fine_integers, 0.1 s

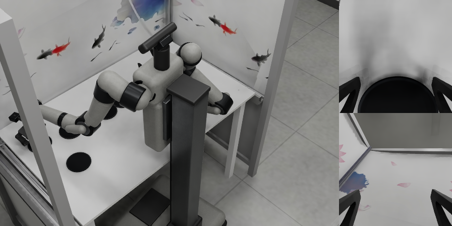R 253 -163 361, 36 35 86, 10 -94 33, 89. L 579 312 20, 31 6 -95, 17 -99 0, 89. Base. Camera -751 969 1573, 42 -55 -72, -79 -61 0
25282,-16292,36098,-5942,-5484,-30040,8918,57872,31189,2016,-30613,-2637,-4947,8932,0,0,0

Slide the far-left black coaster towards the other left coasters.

25285,-16297,36094,-5938,-5484,-30044,8912,57571,31152,1648,-30639,-2655,-4848,8918,-9,-2,0
